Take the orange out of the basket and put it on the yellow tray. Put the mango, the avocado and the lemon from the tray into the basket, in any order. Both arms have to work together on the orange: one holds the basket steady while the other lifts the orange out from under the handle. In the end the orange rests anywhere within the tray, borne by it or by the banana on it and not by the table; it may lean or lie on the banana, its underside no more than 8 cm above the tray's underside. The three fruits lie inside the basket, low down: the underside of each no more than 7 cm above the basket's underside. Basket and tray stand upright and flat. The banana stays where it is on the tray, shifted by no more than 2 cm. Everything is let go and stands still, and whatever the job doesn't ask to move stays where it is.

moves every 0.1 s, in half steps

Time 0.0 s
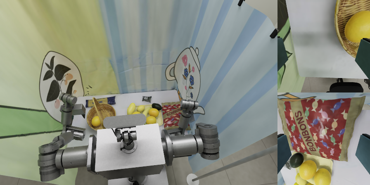C555 R585776391499597525511525404083e566759344 L379772384499600500600501508083e379746344

R477506504500500502460 L504502500500502500500
R457512510500500500460 L508502503502506498500
R422518516498504504471 L514506503502512496500
R393524519497508510488 L518508504502514496500
R381520520497512514494e488504477 L524512505503516494500
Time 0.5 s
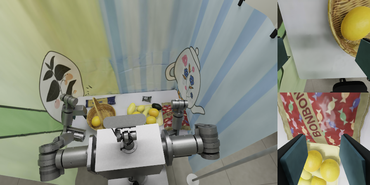C555 R565780395494597524503524403039e557758339 L383774384502600500600498499082e379748342

R380518517494516515500 L530514505503520494500
R383512518494522519500 L536516504505524494500e489508487
R382508516491526525500 L540520504507528493500e486510482
R380504515491530527500 L536520504509528495500
R380500513489536531500 L538520504509528495500
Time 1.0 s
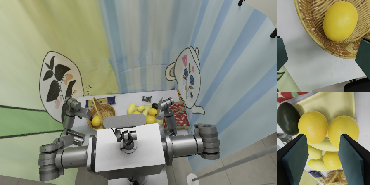C555 R531782400476595520471513405038e556757339 L393779385509599505596492474082e378751339

R380498511486538533500 L534518504507526495500
R380498511486540533500 L530516505507522495500
R378498509482544536500 L523512506507516495500
R381500507480546536500e507498509 L520510504504514496500
R381504507476548536500 L516506504504512498500
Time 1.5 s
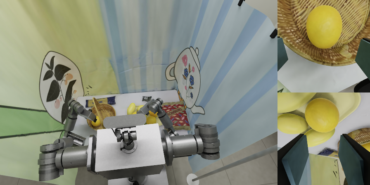C555 R496781403451585521434480428038e556755341 L401783385515599507590490457082e378753335

R383510506472548535500 L510504505504508498500
R381514506470546533500e500492516 L504500504
R381522506471542531500e502488522
R391532507471538527500 L498498504
R393538505471536525500 L500498504
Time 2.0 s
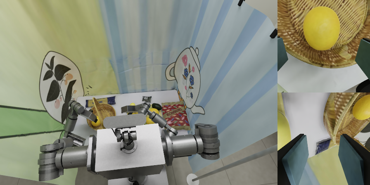C555 R463786405435572522425440473038e554752345 L402784385516598508588489455082e378754335

R419532504480524516500 L500498504
R449528503489514507500
R477514504496508504500 Le512502501
R500506500 Le512502501
R502504500
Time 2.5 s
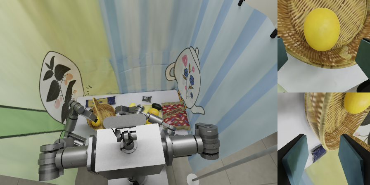C555 R452789404432569523427433486038e552748350 L402784386516598508588490454082e379754335

R502504500
R502504500
R502504500
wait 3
R488518503496500500495 L504526504
R476534503492502499495 L507552511496500500500
R471536509494502497495 L508564505
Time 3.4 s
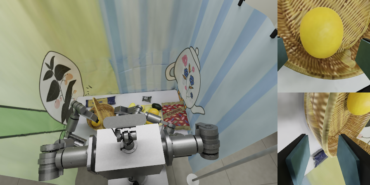C555 R449795405432571521427433489033e550745353 L403791387516598507588489454082e380755333

R468536513498500498495e481446546 L510566505
R478526514502500498495 L508556501
R489516511502500498495 L506544499
R492510503500500498495 L504532500
R496506504500500498495 L502524500
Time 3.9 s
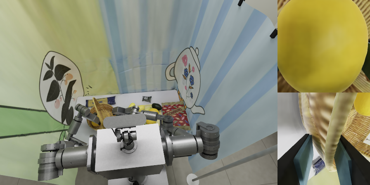C555 R444801407433571521426434489024e547735360 L405804388516598507588488455082e380758329

R496504504500500500495 L502510500
R496502502502500500495
R498502500500500500495
R500502500498500500495
R500500500500500500495
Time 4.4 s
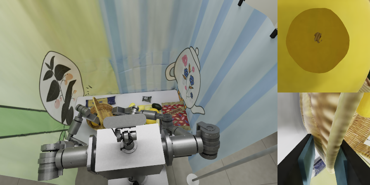C555 R444801407433571521426434489020e545733361 L405805388516598506588488455082e380758328

R500500500500500500509
hold
hold
hold
L500500500500498500495
L500500500500498500495
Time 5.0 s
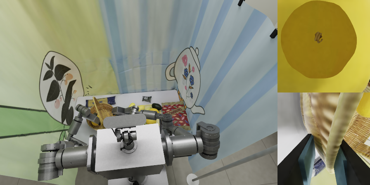C555 R444801407433571521426434489020e545733361 L405804388516598507589489455079e380758328

L500500500500500500490
L500500500500500500490
L500500500500500500490
L500500500500500500495
L500500500500500500495
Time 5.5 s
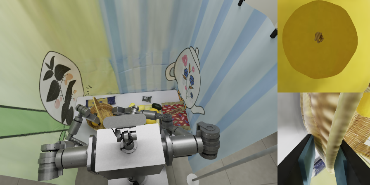C555 R444801407433571521426434489020e545733361 L405804388516598507589489455078e380758329

L498488500500500500495
L496474502500500500505
L492456499500504498500
L490444497500504496500
L487420493499506492500
